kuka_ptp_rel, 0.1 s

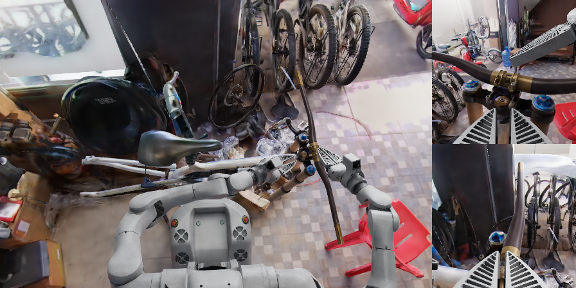R joints -125 -51 48 -109 52 -37 32, 515 -472 1255, 82 30 -48, 29 -95 -9, 7. L joints 36 12 79 -98 -51 29 16, 490 -352 1222, 44 -81 -39, -89 -44 -9, 17. Camera 18 7 2434, 42 -2 -91, -3 -100 1

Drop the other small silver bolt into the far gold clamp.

R: PTP_REL {A1 0.03, A2 0.08, A3 -0.28, A4 0.10, A5 -0.18, A6 0.19, A7 0.04}
R: GRIP(0.0)
L: GRIP(17.8)
